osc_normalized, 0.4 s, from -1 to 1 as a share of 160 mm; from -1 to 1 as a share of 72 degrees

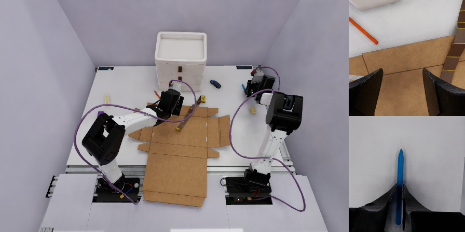R 556 -417 19, 85 10 -51, 12 -99 0, 7. L 394 50 94, 79 -18 -58, -28 -96 -9, 62. Camera -117 27 853, 51 1 -86, 0 -100 -2

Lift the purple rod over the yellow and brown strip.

[-0.004, -0.001, 0.001, 0.000, 0.000, 0.000, 1.00, -0.247, 0.527, 0.018, 0.027, 0.050, -0.059, -0.52]
